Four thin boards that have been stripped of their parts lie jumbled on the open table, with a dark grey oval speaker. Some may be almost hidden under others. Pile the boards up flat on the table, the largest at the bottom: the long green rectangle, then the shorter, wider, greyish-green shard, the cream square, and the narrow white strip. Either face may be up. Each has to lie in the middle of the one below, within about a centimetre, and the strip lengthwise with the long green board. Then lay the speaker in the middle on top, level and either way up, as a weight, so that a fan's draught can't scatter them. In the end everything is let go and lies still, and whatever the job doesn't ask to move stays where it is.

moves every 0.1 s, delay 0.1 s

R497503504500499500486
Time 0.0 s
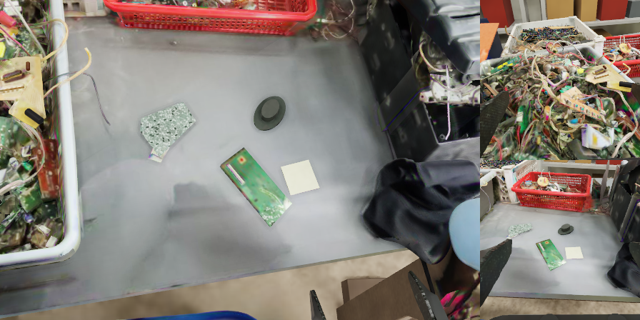C566 R550650285481527594598498521101e581625125 L443646309507525597600498494101e435642146

R494505508499498500487
R486512518498496500490e517513525
R479516527497495500500e520518536
R472523537496493499500
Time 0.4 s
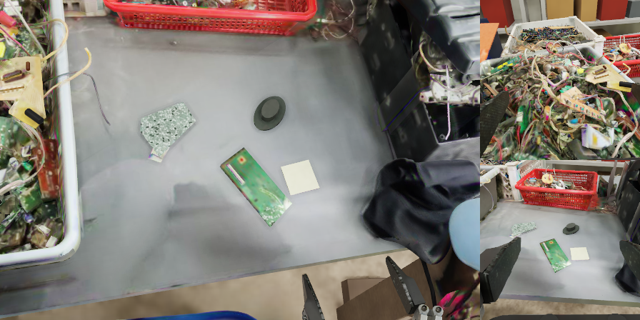C566 R547653290477529593597499524088e584629131 L443646309507525597600498494101e435642146

R467526543495491499500
R465528547495491499500
R465528548496491499500
R465530548495490498500e502517566
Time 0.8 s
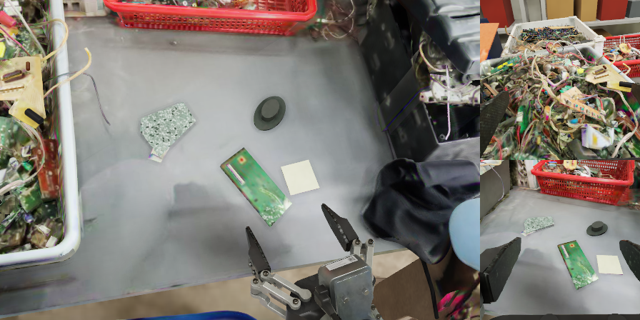C566 R531665308465536587593500537088e586639156 L443646309507525597600498494101e435642146

R466531548495491498500e501512567
R466530549495491498500
R465532547494491498500
R469528544495492498500
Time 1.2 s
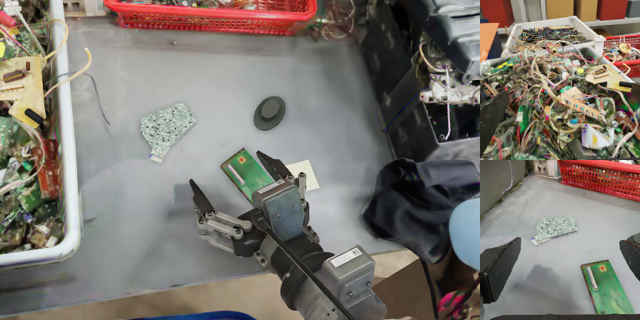C566 R518675324457543579588500548088e584643178 L443646309507525597600498494101e435642146

R473525539496492498500
R480521530497494498500
R486517524497496498500
R490511514498498499500e502493523
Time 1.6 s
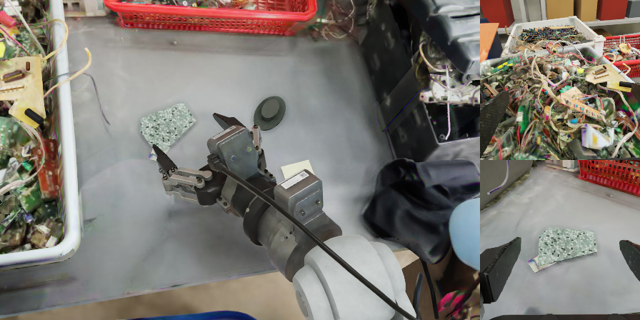C566 R506685338450548572582501557088e579643198 L443646309507525597600498494101e435642146

R495506508e506494516
R499504503
R500503501
hold
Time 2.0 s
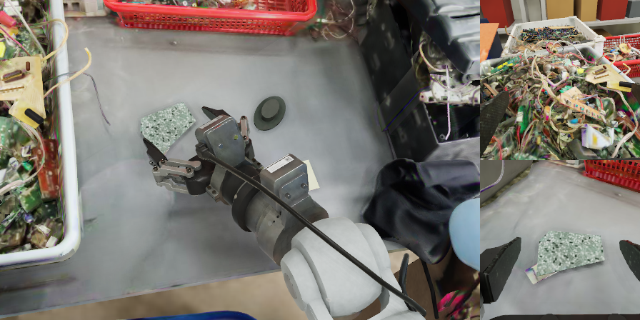C566 R504686340450549571582501557088e579641203 L443646309507525597600498494101e435642146

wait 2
R498504503
R497508506
R495514508
R495519508
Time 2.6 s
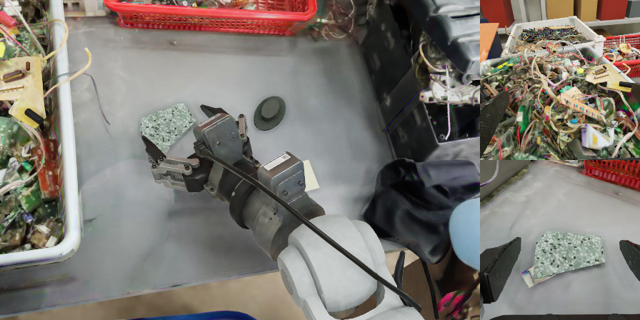C566 R504688342450548572582501557088e578641205 L443646309507525597600498494101e435642146

R497517504e500497510
R500513501e505496507
R501507500
R500505500
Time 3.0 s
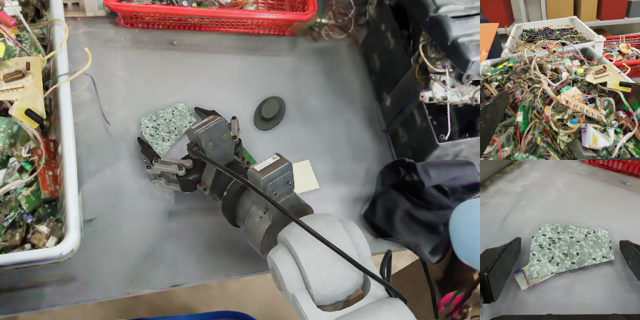C566 R503694344450549572582501557088e577640208 L443646309507525597600498494101e435642146

R500503500500499500469
R500502500500500500469
R501502499499500500478
R501502499499500499488e506497502
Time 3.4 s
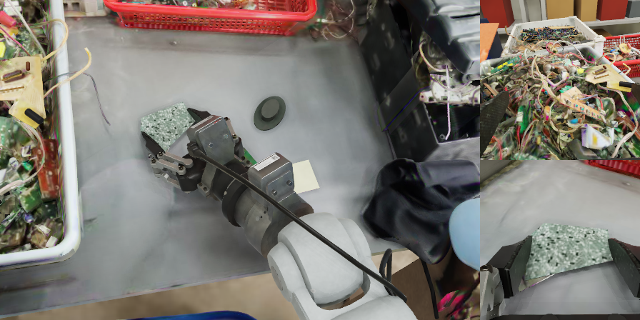C566 R503694344449548572582501557070e578640209 L443646309507525597600498494101e435642146

R500498499499500499488e508497502
R500495498500500499488
R500487499
R499480499
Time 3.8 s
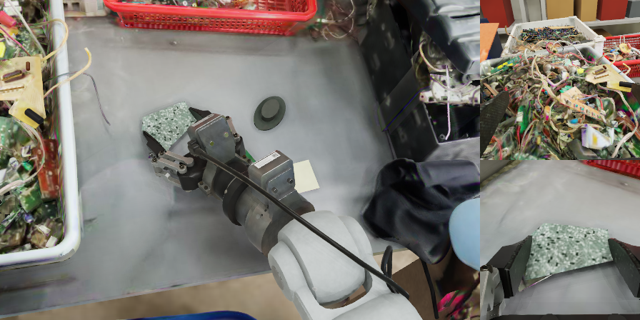C566 R503693344450549571582500557070e579639209 L443646309507525597600498494101e435642146

R499482500
R500487500
R500495499
hold
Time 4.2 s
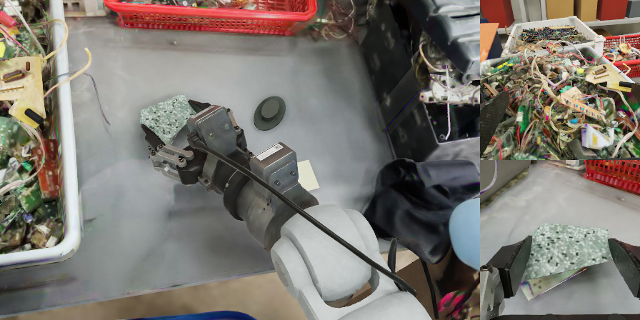C566 R502687344450549571582500557070e581639209 L443646309507525597600498494101e435642146

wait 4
R501500501e500500500
R501498503501502500490e500500500
R502496506502505500490e499500500
R500494507503507501490e498501499
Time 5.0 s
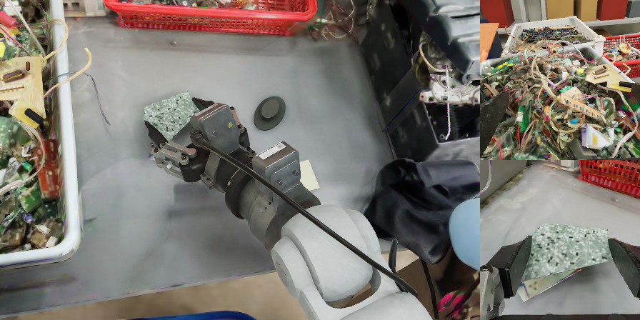C566 R504686345453548574584499554070e581639208 L443646309507525597600498494101e435642146

R500493507504508501490e496502499
R501493507504510501490e495502498
R503492506504513501490e495502498
R504492504504514501490e495502498
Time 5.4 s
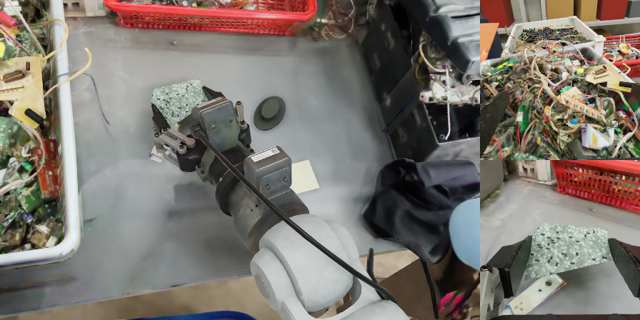C566 R507683349466543584592498538070e579639208 L443646309507525597600498494101e435642146

R506493500504515501490e494503498
R510494497503516501490e494503497
R511496493502516502490e494503497
R512498489501517502490e494503498
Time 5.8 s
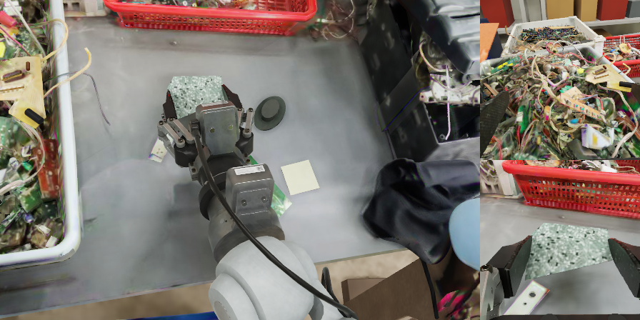C566 R513681350484539591598498518070e577640207 L443646309507525597600498494101e435642146

R514502484499518502490e493502498
R513504479498517502490e493503498
R513505476498516501490e494502497
R513507474497515501490e494502498
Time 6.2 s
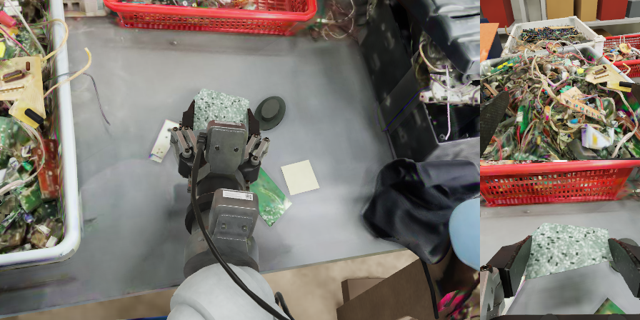C566 R521681343509540591600500490070e575641206 L443646309507525597600498494101e435642146

R510509473497514501490e494502498
R509508474497513501490e495502499
R507509475496511501490e495501499
R505506478497509501490e497501499
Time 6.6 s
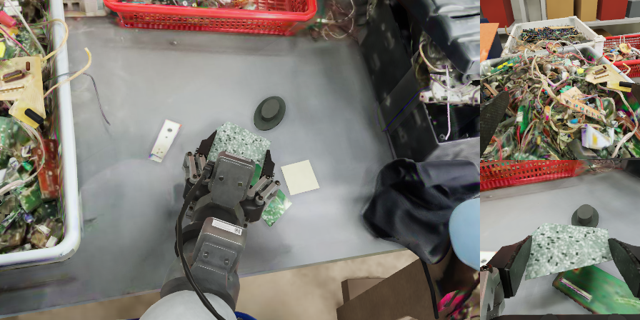C566 R528685333527545585595500469070e573642205 L443646309507525597600498494101e435642146

R503504483498506500490e498501499
R500503490498503500490e498501499
R499502496e499500499
R498500499
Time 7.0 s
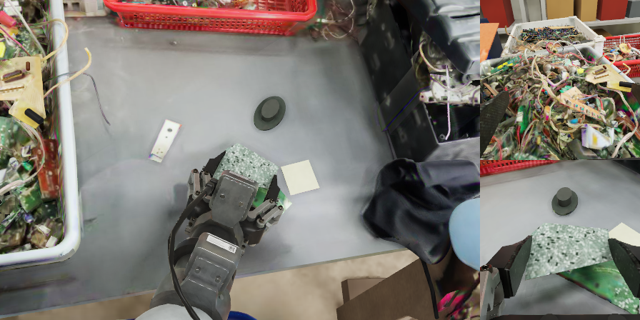C566 R530687327534547581592499462070e572642205 L443646309507525597600498494101e435642146

hold
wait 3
R501500499501502500490
R503500497501504500490
R507503494500508500490
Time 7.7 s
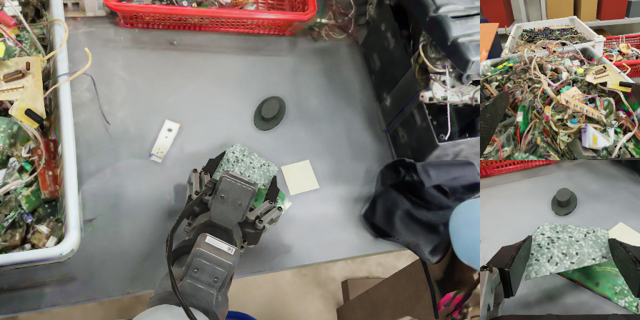C566 R530686326536547581591500459070e570643205 L443646309507525597600498494101e435642146

R512506492500513500490
R510510494500511499490
R507514497499506499490
R506512500500503499490
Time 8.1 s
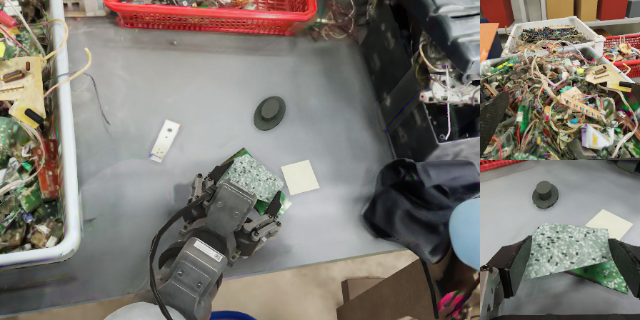C566 R533689323546547575585500448070e565643205 L443646309507525597600498494101e435642146

R504509501
R501505502
R500502502
hold
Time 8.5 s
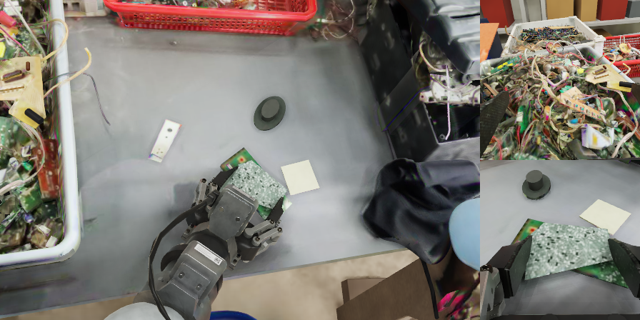C566 R534693323548547574584499446070e564643205 L443646309507525597600498494101e435642146

R500499502e504498505
R500499502500500500514e505498506
R501498502500500500513
R501498501500500500510
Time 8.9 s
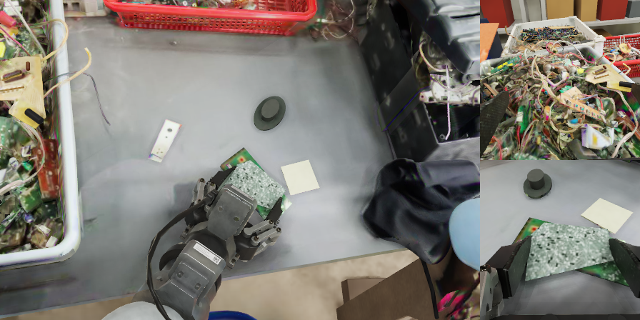C566 R534693323548547574584499446075e564643206 L443646309507525597600498494101e435642146

hold
hold
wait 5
R501494501
R501489501
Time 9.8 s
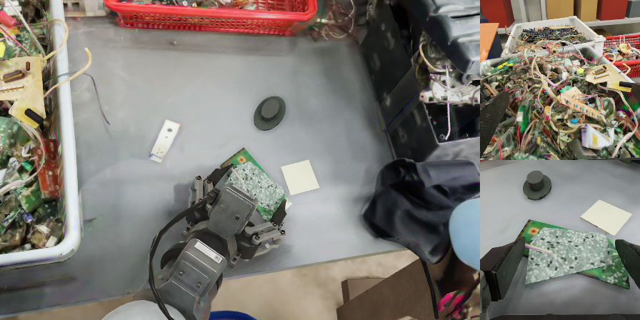C566 R534692323548547574584499446081e566643206 L443646309507525597600498494101e435642146

R513485501498497502491
R526485500496495504491
R532488500496495504494
R523492499496495505500
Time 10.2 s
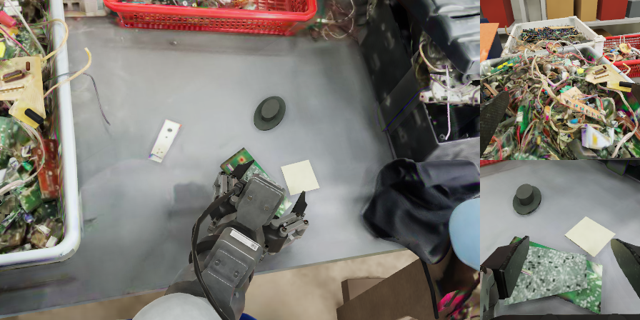C566 R541688324543552574587499450074e574642205 L443646309507525597600498494101e435642146

R514495499498497503500
R510496499499499502500
R502501499
R502500500e497502495
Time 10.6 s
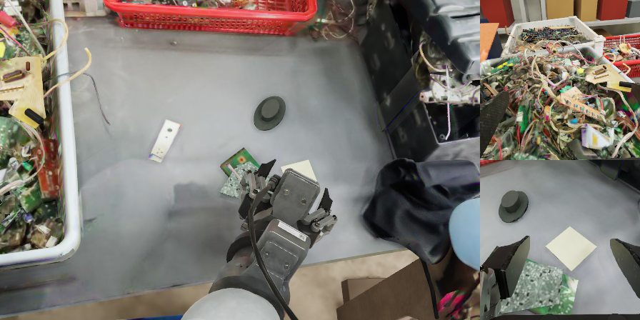C566 R546686324538556574589500454073e582640203 L443646309507525597600498494101e435642146

Re496503496
R500502498
hold
hold
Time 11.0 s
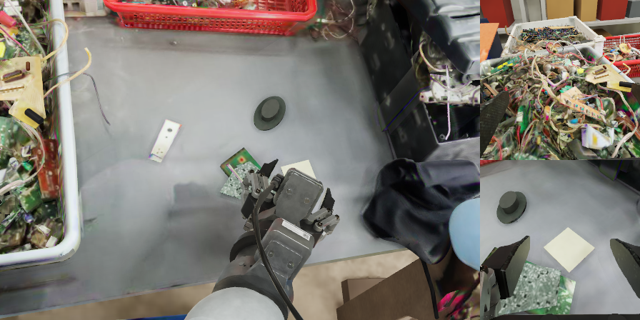C566 R547686324538556573589500454073e581641202 L443646309507525597600498494101e435642146

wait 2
R501505503
R503509506
R505515506
R506517507
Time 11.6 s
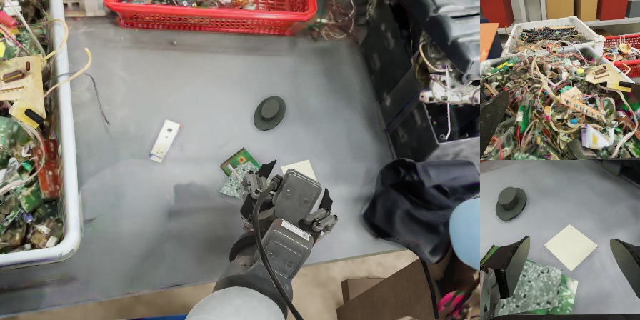C566 R547689325537557574589501454073e581641202 L443646309507525597600498494101e435642146

R504515505
R503511502
R500506501
R500504500
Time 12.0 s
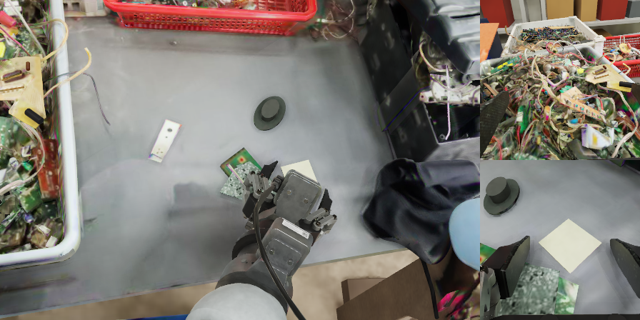C566 R548694326538557573589501454073e580641202 L443646309507525597600498494101e435642146

R500503500500500499470
R500502500500500499470
R499502500500500500478
R500502499499500500487
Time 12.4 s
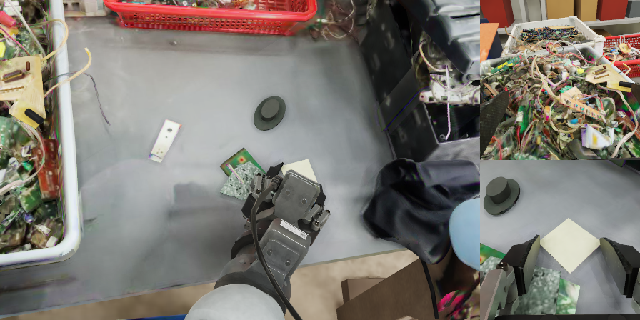C566 R548694327538556574589501454057e580641203 L443646309507525597600498494101e435642146

R500499499499500500487
R500495499500500500487
R500487500
R501481500
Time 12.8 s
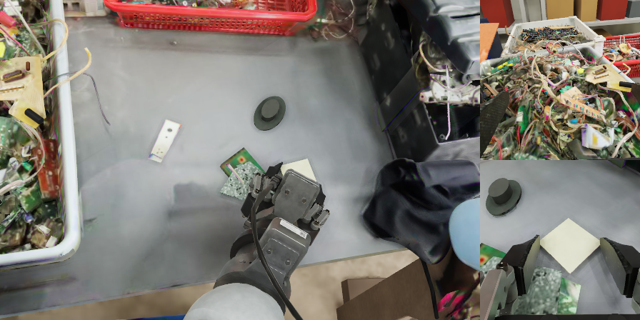C566 R548692326538556574589501454057e580641203 L443646309507525597600498494101e435642146

R500484501
R500489501
R501495501
R501497501
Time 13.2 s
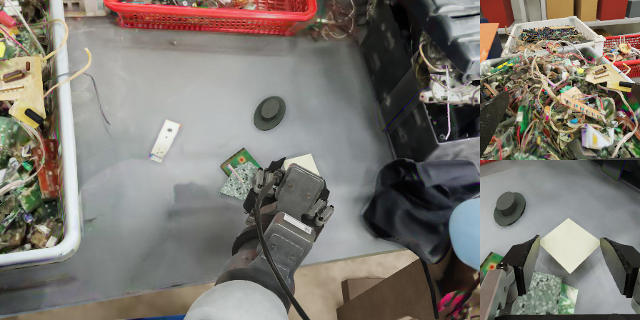C566 R548688326538556574589501454057e581641203 L443646309507525597600498494101e435642146

R501499501
R501499501
R501499501
R501499501
R501499501
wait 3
R495499499
R489499497
R473501495
